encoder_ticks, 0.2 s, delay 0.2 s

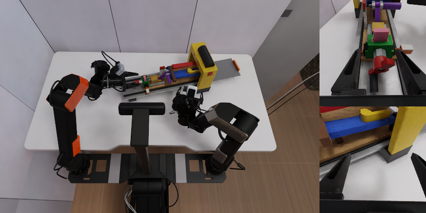R joints 47 96 -23 -44 -59 25, 314 -208 109, 93 -25 -28, -26 -97 1, 96. L joints -20 117 -51 -46 -55 18, 381 53 104, 23 -94 -23, -97 -24 2, 57. Camera -178 -37 896, 46 -2 -89, -1 -100 2
2587,3141,1785,1547,1371,2337,96,1823,3384,1466,1521,1423,2257,57

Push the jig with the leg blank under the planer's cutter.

2587,3141,1785,1547,1371,2337,97,1822,3387,1465,1523,1420,2259,56
